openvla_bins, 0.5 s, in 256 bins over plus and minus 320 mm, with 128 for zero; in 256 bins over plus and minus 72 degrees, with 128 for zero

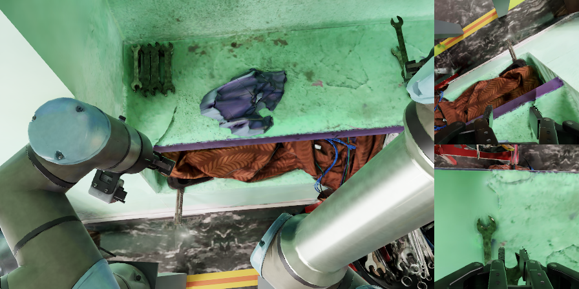R 515 -179 808, -1 14 99, -100 10 -2, 21. L -133 31 644, 12 15 98, -91 -38 17, 50. Camera 759, -1 -38 -93

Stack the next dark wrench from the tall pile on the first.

138 136 131 113 127 129 0 128 128 128 128 128 128 145
